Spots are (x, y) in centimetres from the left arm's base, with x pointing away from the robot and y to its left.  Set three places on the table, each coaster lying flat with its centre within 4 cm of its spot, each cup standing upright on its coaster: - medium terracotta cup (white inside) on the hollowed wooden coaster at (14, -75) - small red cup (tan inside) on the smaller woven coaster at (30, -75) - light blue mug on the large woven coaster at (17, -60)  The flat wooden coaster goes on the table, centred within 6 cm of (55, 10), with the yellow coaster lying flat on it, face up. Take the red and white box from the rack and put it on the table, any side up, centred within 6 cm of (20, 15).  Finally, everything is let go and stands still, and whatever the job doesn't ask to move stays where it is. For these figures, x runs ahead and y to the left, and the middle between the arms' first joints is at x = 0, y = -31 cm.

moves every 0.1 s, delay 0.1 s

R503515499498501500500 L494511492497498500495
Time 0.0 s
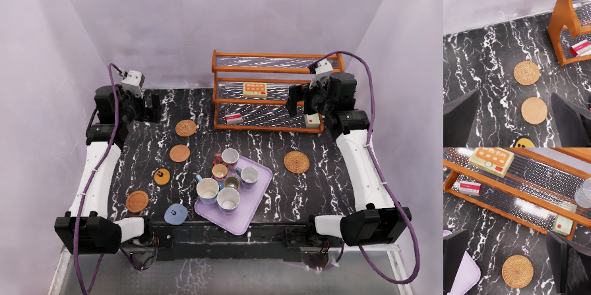C559 R562654395472542586595500531090 L434657394525536590596503472090

R505529499495502499500 L488522483494495499495
R505529499495502499500 L488523482494495499490
R505527500496504499500 L484522477493492499492
R507525502497505499500 L483520476492491498494
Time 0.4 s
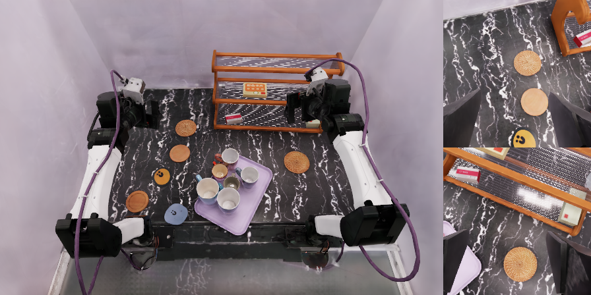C559 R562663393472549583595502531090 L433663392523542588597501474084

R509534502495506498500 L481526472489488498500
R508523502497505498500 L484521478491490498500
R508523504497506499500 L485523478490490497508
R508527505496507499500 L483525477489490497508
